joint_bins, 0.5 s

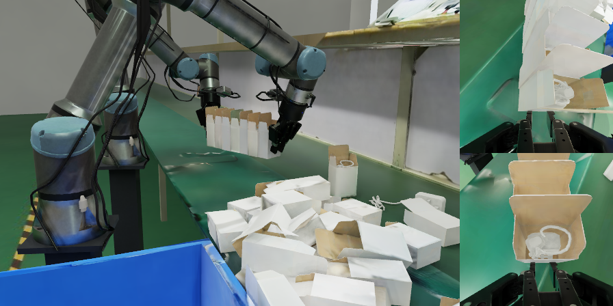R joints 108 -60 89 -110 -69 66, 512 113 85, -24 29 -93, 76 65 0, 26. L joints 99 -97 140 -129 -119 -126, 313 349 85, 1 -50 -87, -71 -62 35, 26. Camera 274 -1121 364, 7 97 -23, 100 -7 0

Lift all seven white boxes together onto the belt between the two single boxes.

117 135 119 117 131 160 76 123 180 59 165 135 169 77
